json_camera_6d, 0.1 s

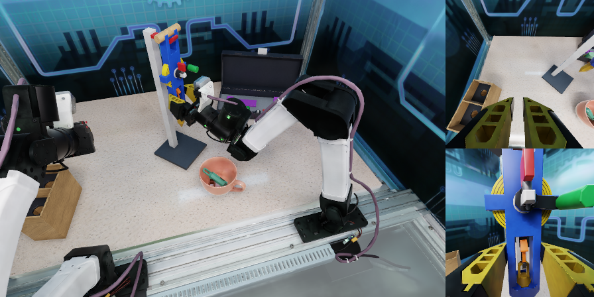R -125 -155 708, -77 -62 14, 59 -60 55, 48. L -329 -25 577, -21 -14 97, 96 -20 18, 15. Camera 694, 0 -66 -75
{"right": {"position": [-0.125, -0.155, 0.708], "rotation": [0.256, -0.504, -0.825, 0.588, -0.597, 0.547], "gripper": 0.048}, "left": {"position": [-0.329, -0.025, 0.577], "rotation": [-0.166, -0.971, -0.173, 0.964, -0.197, 0.180], "gripper": 0.015}}

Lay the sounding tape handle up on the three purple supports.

{"right": {"position": [-0.123, -0.167, 0.694], "rotation": [0.255, -0.486, -0.836, 0.603, -0.596, 0.530], "gripper": 0.004}, "left": {"position": [-0.329, -0.025, 0.577], "rotation": [-0.166, -0.971, -0.174, 0.964, -0.197, 0.181], "gripper": 0.014}}
